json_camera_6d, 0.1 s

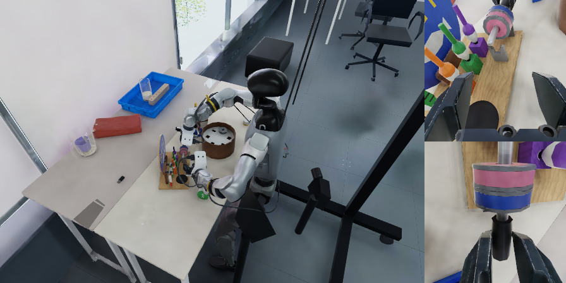R -133 7 1280, -25 69 68, -97 -16 -18, 17. L -92 98 1168, -40 -28 87, 91 1 42, 53. Camera 966, 1 -71 -70
{"right": {"position": [-0.133, 0.007, 1.280], "rotation": [0.018, 0.703, -0.711, -0.969, -0.162, -0.185], "gripper": 0.017}, "left": {"position": [-0.092, 0.098, 1.168], "rotation": [0.130, -0.960, -0.250, 0.906, 0.012, 0.423], "gripper": 0.053}}

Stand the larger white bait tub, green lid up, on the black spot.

{"right": {"position": [-0.133, 0.010, 1.285], "rotation": [0.016, 0.710, -0.704, -0.970, -0.161, -0.184], "gripper": 0.000}, "left": {"position": [-0.092, 0.098, 1.168], "rotation": [0.129, -0.960, -0.250, 0.906, 0.012, 0.422], "gripper": 0.054}}
